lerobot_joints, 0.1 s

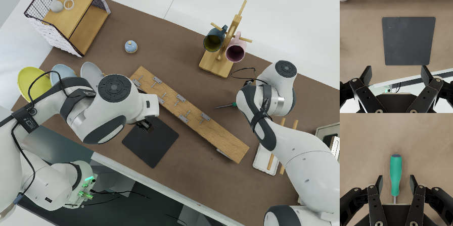R joints 13 31 4 -93 -2 125 74, 653 -195 44, 0 -1 -100, -81 -59 0, 55. L joints -15 -32 -20 -140 -11 110 -10, 326 192 225, 0 0 -100, -25 -97 0, 88. Camera 228 16 979, 23 10 -97, 41 -91 0
{"right_j1.pos": 13.3, "right_j2.pos": 31.2, "right_j3.pos": 4.4, "right_j4.pos": -93.1, "right_j5.pos": -2.4, "right_j6.pos": 125.2, "right_j7.pos": 74.1, "right_grip.pos": 63, "left_j1.pos": -15.3, "left_j2.pos": -32.0, "left_j3.pos": -19.9, "left_j4.pos": -140.2, "left_j5.pos": -11.1, "left_j6.pos": 109.8, "left_j7.pos": -10.0, "left_grip.pos": 100}

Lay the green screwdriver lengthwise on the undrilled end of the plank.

{"right_j1.pos": 13.2, "right_j2.pos": 31.4, "right_j3.pos": 4.4, "right_j4.pos": -92.7, "right_j5.pos": -2.3, "right_j6.pos": 125.0, "right_j7.pos": 74.1, "right_grip.pos": 63, "left_j1.pos": -15.4, "left_j2.pos": -32.3, "left_j3.pos": -19.8, "left_j4.pos": -140.4, "left_j5.pos": -11.0, "left_j6.pos": 110.2, "left_j7.pos": -10.0, "left_grip.pos": 100}
